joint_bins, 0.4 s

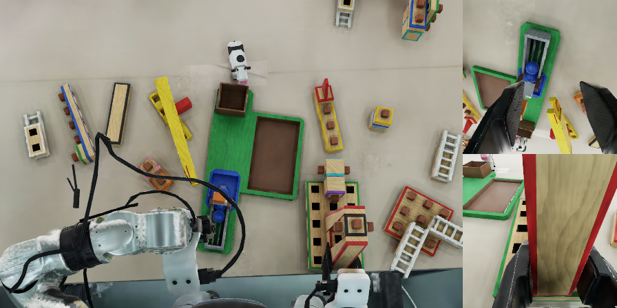R joints 48 -18 10 -39 12 -4 -8, 183 -180 50, 97 -3 -26, -3 -100 1, 31. L joints -72 60 -51 -35 8 -11 -91, 206 65 113, 13 -15 -98, -6 99 -16, 51. Camera 78 5 928, 31 -1 -95, -2 -100 0

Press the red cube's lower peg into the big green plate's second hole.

130 129 130 126 125 128 126 0 89 97 80 137 134 132 128 160
